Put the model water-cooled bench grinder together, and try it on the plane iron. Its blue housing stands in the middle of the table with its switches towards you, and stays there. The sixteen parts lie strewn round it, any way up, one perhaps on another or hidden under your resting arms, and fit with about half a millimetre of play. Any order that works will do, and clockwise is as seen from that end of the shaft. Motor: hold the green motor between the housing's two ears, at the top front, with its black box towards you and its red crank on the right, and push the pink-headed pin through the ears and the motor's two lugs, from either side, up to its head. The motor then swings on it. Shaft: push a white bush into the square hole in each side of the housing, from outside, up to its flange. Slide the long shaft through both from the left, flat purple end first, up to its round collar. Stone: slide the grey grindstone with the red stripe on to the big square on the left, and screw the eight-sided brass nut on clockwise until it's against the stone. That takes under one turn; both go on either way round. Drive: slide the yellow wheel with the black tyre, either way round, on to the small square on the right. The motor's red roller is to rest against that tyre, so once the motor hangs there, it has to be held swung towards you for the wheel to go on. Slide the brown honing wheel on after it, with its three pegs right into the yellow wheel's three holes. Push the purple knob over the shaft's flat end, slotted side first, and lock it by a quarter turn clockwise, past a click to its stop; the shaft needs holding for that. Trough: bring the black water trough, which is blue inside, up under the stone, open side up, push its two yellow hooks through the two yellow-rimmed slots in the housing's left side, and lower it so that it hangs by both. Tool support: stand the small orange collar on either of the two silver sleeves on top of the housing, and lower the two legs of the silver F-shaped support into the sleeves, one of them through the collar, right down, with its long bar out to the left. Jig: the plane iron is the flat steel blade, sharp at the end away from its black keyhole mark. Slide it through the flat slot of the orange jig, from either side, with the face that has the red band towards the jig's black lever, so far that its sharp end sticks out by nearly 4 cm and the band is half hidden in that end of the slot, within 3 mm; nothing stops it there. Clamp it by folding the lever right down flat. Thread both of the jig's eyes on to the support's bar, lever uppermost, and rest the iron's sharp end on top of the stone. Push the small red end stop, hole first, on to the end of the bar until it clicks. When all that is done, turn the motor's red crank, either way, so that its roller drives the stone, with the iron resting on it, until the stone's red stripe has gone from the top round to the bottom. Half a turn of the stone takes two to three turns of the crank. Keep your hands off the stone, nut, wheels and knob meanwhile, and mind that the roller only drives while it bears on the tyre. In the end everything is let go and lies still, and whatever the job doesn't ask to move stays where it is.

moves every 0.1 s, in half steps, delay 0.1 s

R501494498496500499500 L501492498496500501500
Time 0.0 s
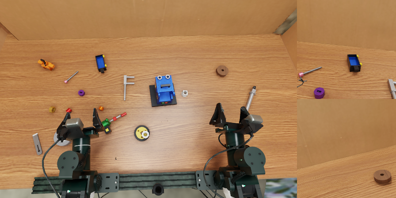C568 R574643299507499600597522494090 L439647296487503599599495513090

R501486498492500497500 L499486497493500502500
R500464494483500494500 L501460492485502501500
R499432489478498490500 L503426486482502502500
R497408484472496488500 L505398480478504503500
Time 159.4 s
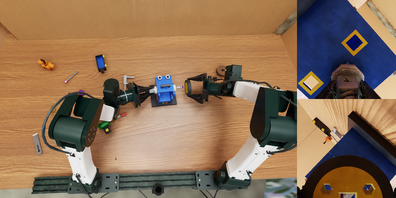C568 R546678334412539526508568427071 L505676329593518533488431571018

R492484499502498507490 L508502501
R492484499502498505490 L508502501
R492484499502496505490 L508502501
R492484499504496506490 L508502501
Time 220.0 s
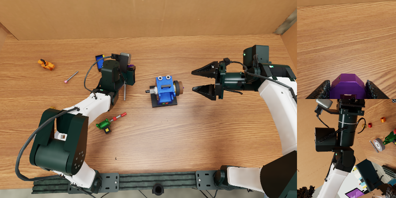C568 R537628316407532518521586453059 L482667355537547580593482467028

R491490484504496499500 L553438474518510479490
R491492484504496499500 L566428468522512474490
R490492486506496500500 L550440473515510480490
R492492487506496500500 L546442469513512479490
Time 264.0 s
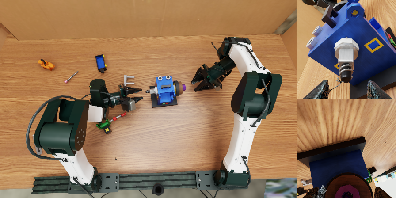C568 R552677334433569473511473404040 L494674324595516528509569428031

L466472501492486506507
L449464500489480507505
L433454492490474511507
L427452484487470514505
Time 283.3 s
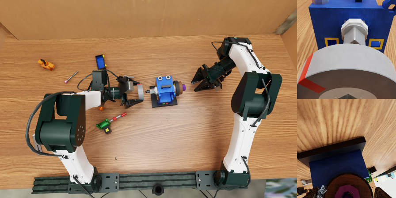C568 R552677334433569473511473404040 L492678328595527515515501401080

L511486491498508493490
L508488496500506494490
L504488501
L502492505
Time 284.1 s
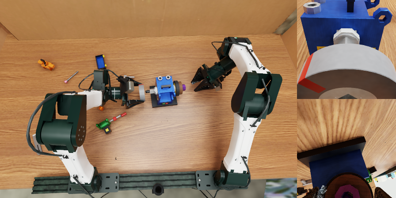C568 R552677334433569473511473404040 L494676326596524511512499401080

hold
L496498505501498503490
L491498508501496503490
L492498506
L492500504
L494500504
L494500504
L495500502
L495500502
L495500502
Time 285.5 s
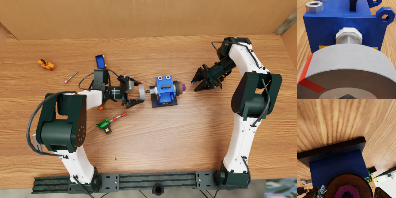C568 R552677334433569473511473404040 L494676327596525512512499401080

L497496501
L498496499
L498496499
L500496500
L500496500
L501496498
L500496500
L500496500
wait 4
L505500498
L510500497
L512500496
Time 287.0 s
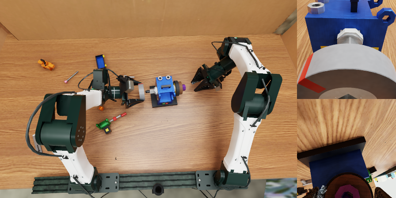C568 R552677334433569473511473404040 L493676327596525512513500401080

L516504495
L517506493
L522508493
L523510489496504501490
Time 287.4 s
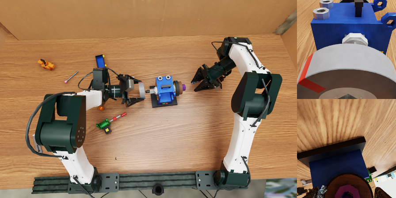C568 R552677334433569473511473404040 L494675329596524514514502401080

L522510491
L522510493
L526510492
L526510492
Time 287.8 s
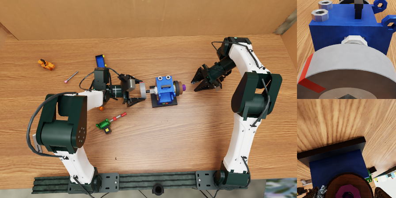C568 R552677334433569473511473404040 L495675329596524514514501401080

L526510492
L526510492
L526510492
L526510492
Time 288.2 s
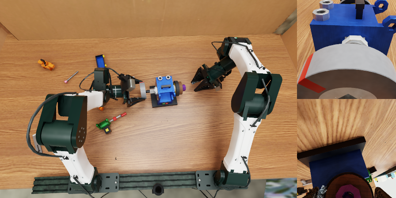C568 R552677334433569473511473404040 L495675329596524514515499401080

L526510492
L526510492
L526510492
L526510492
L526510492
L526510492
L526510492
L526510492
L516508495500502500490
L507506498
L509506499
L502504501500500500490
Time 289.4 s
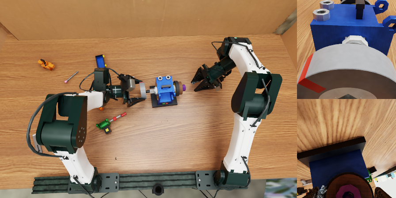C568 R552677334433569473511473404040 L495675329596524514515499401080

L497502503
L497502503
L496502501
L489500502
L490498505
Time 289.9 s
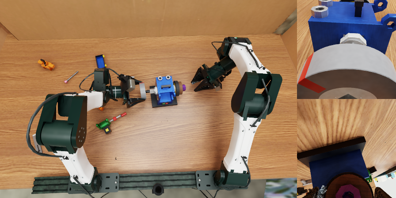C568 R552677334433569473511473404040 L494676328596525514515497401080

L489494507507500498490
L490492505507502498490
L492492504505502498490
L497490503507502498490
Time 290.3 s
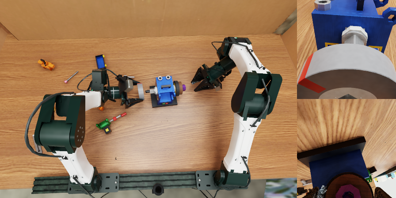C568 R552677334433569473511473404040 L492676328596525515516496401080

L501488504507504498490
L502488505507504498490
L502488505508504496490
L502488507508502496490
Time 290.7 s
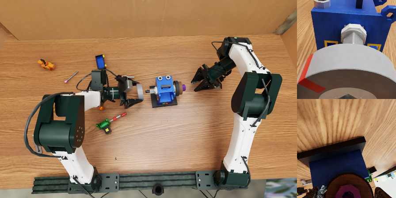C568 R552677334433569473511473404040 L492676328596526515516497401080

L502492505505502498490
L501496503
hold
hold
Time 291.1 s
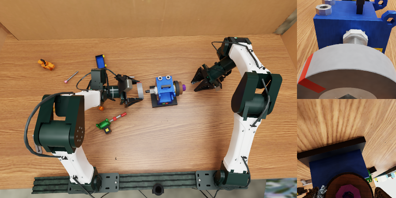C568 R552677334433569473511473404040 L492675328596524515515499401080

hold
hold
L504506493499504502490
L510510484499506502490
L515508488504506501490
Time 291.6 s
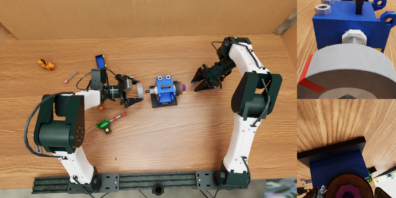C568 R552677334433569473511473404040 L492675328596524514515498401080

L518506491
L519508494
L522508493
L522512491494502500490
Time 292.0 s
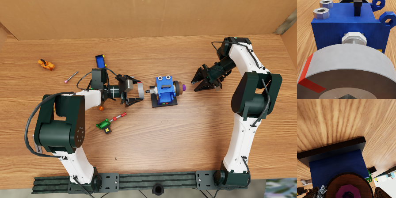C568 R552677334433569473511473404040 L493674328596524514513503401080

L522514491491502501490
L521518488489500501490
L522518491490500503490
L522520491489500502490
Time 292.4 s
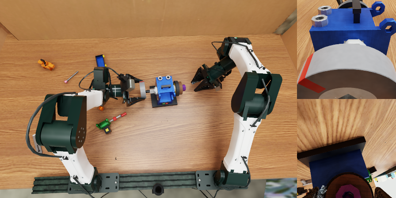C568 R552677334433569473511473404040 L495673329596523513513504401080

L527520490490500503490
L527520488492502504490
L526522486492502504490
L526520486494504504490
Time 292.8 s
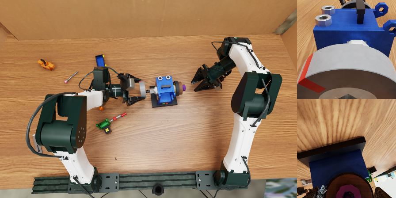C568 R552677334433569473511473404040 L495673329596523514514502401080

L526522486494504504490
L526520486495504502490
L526520486495504502490
L526522486494504504490
L526520486494504504490
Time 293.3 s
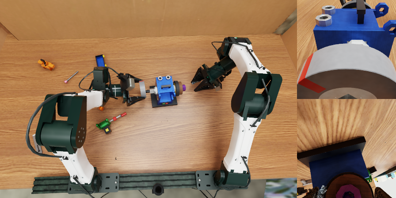C568 R552677334433569473511473404040 L495673329596523514514502401080

L526520486495504502490
L526520486495504502490
L526520486494504504490
L526520486494504504490
L526520486497504503490
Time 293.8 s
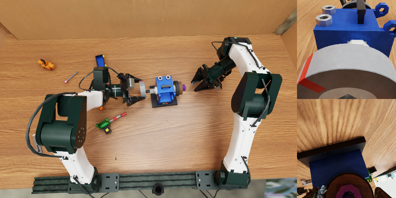C568 R552677334433569473511473404040 L495673329596523515515501401080

L518516491497502503490
L508512496497500501490
L508512496
L503508499
L497506501498498499490
L497504503
L494504498
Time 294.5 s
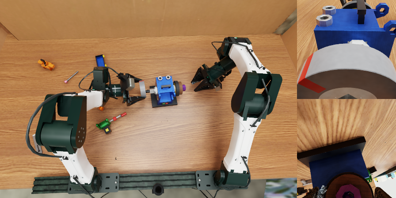C568 R552677334433569473511473404040 L495673330596522515515502401080

L489506496
L491506497
L488504498
L486504497
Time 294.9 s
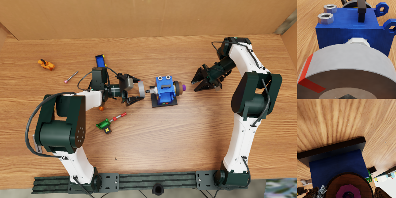C568 R552677334433569473511473404040 L493673329596522515515501401080

L488502498
L493500502
hold
hold
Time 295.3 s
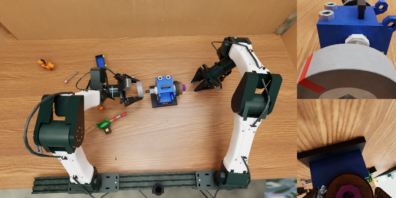C568 R552677334433569473511473404040 L492674329596522515515501401080

hold
hold
L504508493499502502490
L508512488497504503490
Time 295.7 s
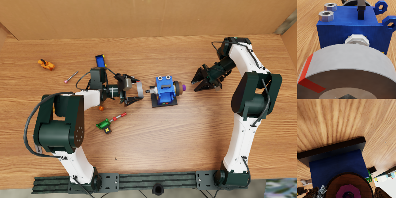C568 R552677334433569473511473404040 L492674329596522515515501401080

L509514486499504504490
L509516486501504504490
L511514491
L515512494
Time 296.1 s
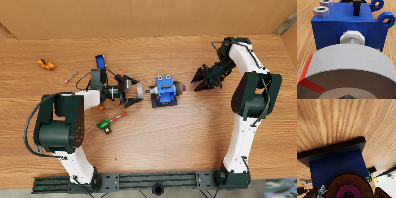C568 R552677334433569473511473404040 L492675328596523513514500401080

L518512496
L523512495
L523514495495500502490
L522518493490500503490
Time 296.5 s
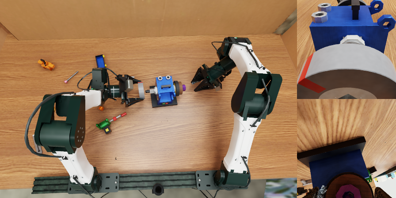C568 R552677334433569473511473404040 L494674328597523513512504401080

L520520492490498503490
L519520494490498503490
L522522493490498503490
L527524490490500503490
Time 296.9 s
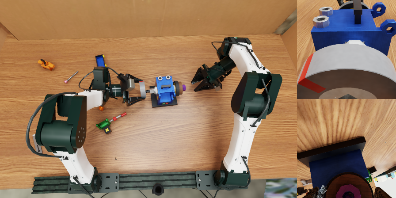C568 R552677334433569473511473404040 L495673329597522514513504401080

L525524488490500503490
L525524488492502504490
L525522488494502504490
L525522488494504504490
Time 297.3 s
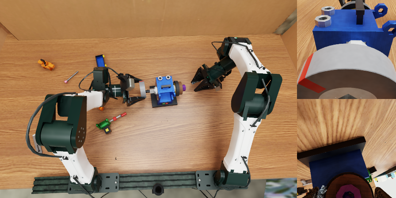C568 R552677334433569473511473404040 L495673329596522514514502401080

L525522488494504504490
L525522488496504505490
L525522488494504504490
L525522488494504504490
L525522488494504504490
L525522488494504504490
L525522488494504504490
L525522488494504504490
L525522488494504504490
L529522489486504504508
L532522488480504504500
L536522489474504502500
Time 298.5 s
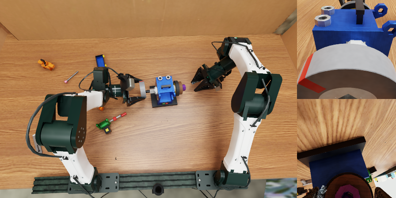C568 R552677334433569473511473404040 L495673329596522514514501401080

L537520490470504500500
L542520489468506500500
L544520490466508499500
L544518488485508501500
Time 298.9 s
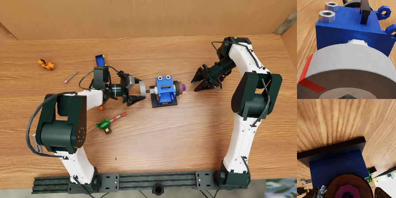C568 R552677334433569473511473404040 L495674329596524513517488402080

L544518488504510501500
L542518487518510504500
L542520483521510505500
L539522478523510506500
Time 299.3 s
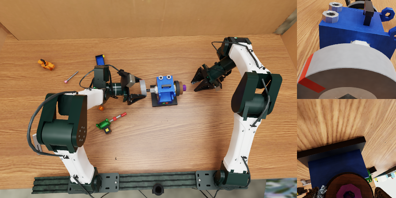C568 R552677334433569473511473404040 L495673331596523514517490402080

L539522478525508507500
L539524478526508509500
L539524478526506509500
L539524478528504512500
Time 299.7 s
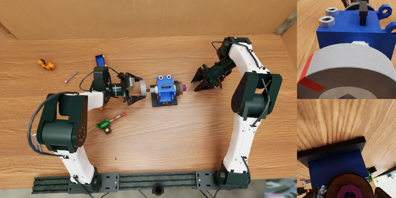C568 R552677334433569473511473404040 L495673331596521516516506401080

L539526479528504512500
L536526481509502511500
L533526484493502508500
L533526484480502508500
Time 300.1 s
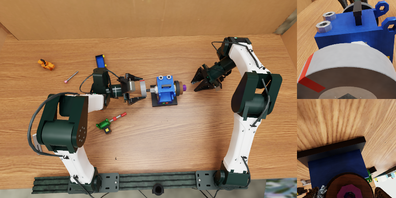C568 R552677334433569473511473404040 L495673330596520518515518403080

L535524485475502506500
L534516486476504502500
L534512488474504502500
L534512486478506501500
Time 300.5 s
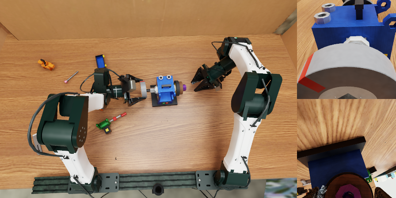C568 R552677334433569473511473404040 L495675330596523517516507402080

L534510486487506502500
L534510486493506502500
L534510486494508500500
L534510486496508501500
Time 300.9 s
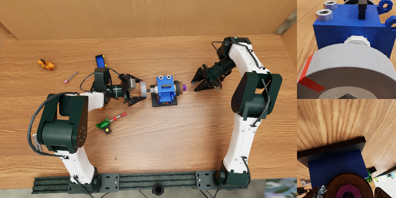C568 R552677334433569473511473404040 L495675330596524517517502401080

L534510486496508501500
L534510486496508501500
L534510486496508501500
L534510486496508501500
L534510486496508501500
L534510486496508501500
L534510486496508501500
L534510486496508501500
L534510486485508499500
L534510486475508498500
L536510487470508496500
L536508487467510493500
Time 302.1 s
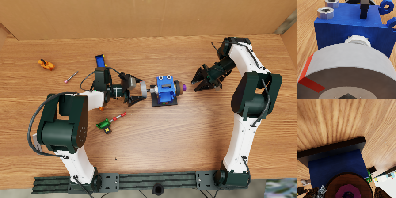C568 R552677334433569473511473404040 L495675330596525516517496402080

L536508487465510490500
L537506485465512490500
L539504486465512490500
L539504486465512490500
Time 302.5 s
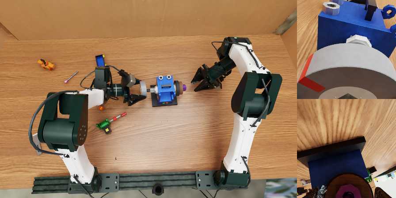C568 R552677334433569473511473404040 L495675330596524513518479404080

L539502486466514488500
L538502488466512488500
L522506493463508490500
L517508493463506491500
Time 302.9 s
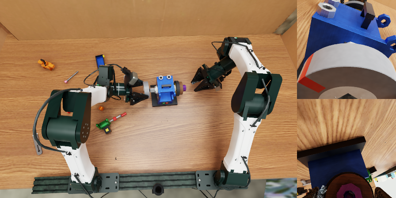C568 R552677334433569473511473404040 L499675329597522506514464408080

L517508493483506494500
L518508491503506497500
L518510489516506497500
L515510488523506500500
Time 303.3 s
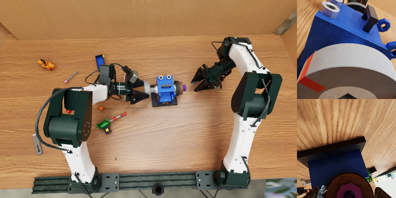C568 R552677334433569473511473404040 L500675329598520504513458410080

L515508488527504501500
L514508490530504504500
L510510489528502503500
L510508489532502507500
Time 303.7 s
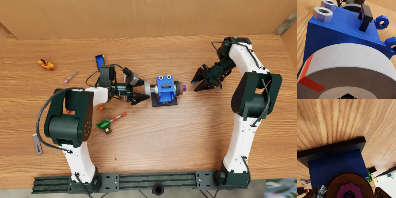C568 R552677334433569473511473404040 L500675329598519505511471405080

L510508489532500507500
L510508489533498507500
L510508489533498509500
L510508491531498509500
